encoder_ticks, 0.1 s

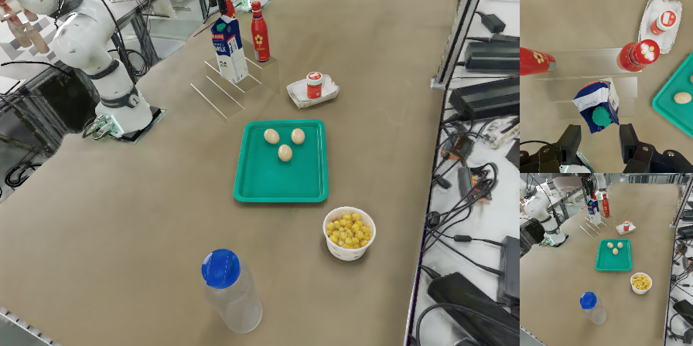R joints 20 -31 15 -137 8 107 -25, 307 244 339, -1 0 -100, 84 -54 -1, 46. Camera 880 -597 728, -35 55 -76, 90 41 -12
2277,1694,2224,485,2138,3268,1760,46

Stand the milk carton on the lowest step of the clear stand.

2282,1694,2221,479,2137,3273,1726,46
